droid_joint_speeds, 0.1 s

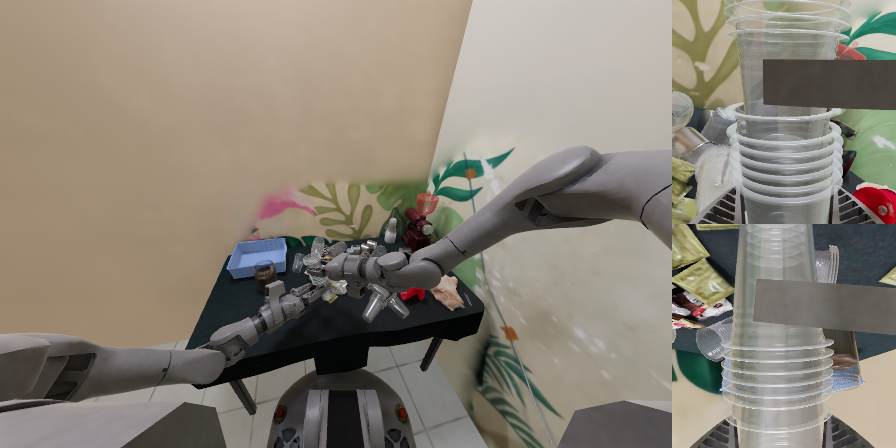R joints 30 -30 -148 -111 -86 -28 22, 419 100 201, 57 68 -46, -76 65 3, 55. L joints 36 59 97 -88 -89 -41 -22, 393 76 128, 69 -71 -10, -60 -65 47, 56. Base. Camera -117 25 698, 86 0 -50, 0 -100 0

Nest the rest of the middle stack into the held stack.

[0.00, 0.00, 0.00, 0.00, 0.00, 0.00, 0.00, 0.54, 0.00, 0.00, 0.00, 0.00, 0.00, 0.00, 0.00, 0.54, 0.000, 0.000, 0.00]
